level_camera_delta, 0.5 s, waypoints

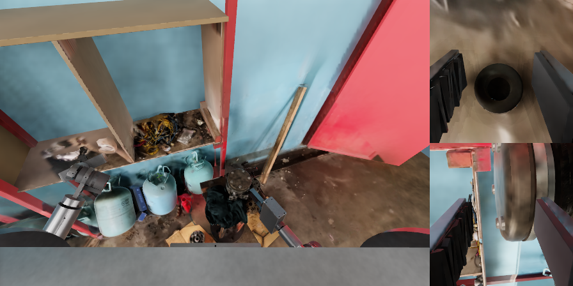R 175 785 343, -50 13 86, 6 99 -11, 34. L -616 738 478, -43 71 56, 80 0 60, 37. Base. Camera 929, 0 77 64, 100 0 0

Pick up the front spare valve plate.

R500500500500500500501 L525451473515500511498 B500500500
